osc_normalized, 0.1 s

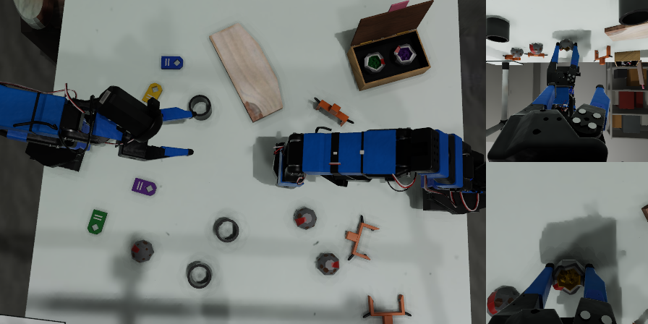R -4 -59 26, -1 1 -100, 100 -4 -1, 34. L 3 103 123, -2 -90 -44, 100 -2 -1, 49. Camera -118 1 722, 16 2 -99, 12 -99 0

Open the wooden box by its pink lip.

[0.006, 0.007, 0.011, 0.000, 0.000, 0.000, 1.00, -0.002, 0.000, 0.000, 0.000, 0.003, -0.005, 0.13]
